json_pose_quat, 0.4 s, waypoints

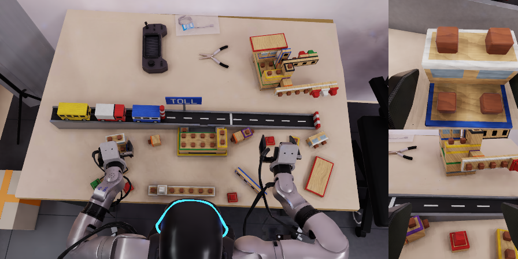R 341 -246 144, 96 2 -26, 2 -100 0, 81. L 323 281 35, 84 21 -51, 25 -97 0, 81. Camera 49 -6 985, 34 2 -94, 6 -100 0
{"right": {"position": [0.341, -0.246, 0.144], "rotation": [0.004, -0.795, -0.008, -0.607], "gripper": 0.081}, "left": {"position": [0.323, 0.281, 0.035], "rotation": [0.061, -0.861, -0.108, -0.493], "gripper": 0.081}}

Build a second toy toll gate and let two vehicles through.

{"right": {"gripper": 0.082}, "left": {"position": [0.329, 0.280, 0.027], "rotation": [0.059, -0.859, -0.105, -0.497], "gripper": 0.082}}
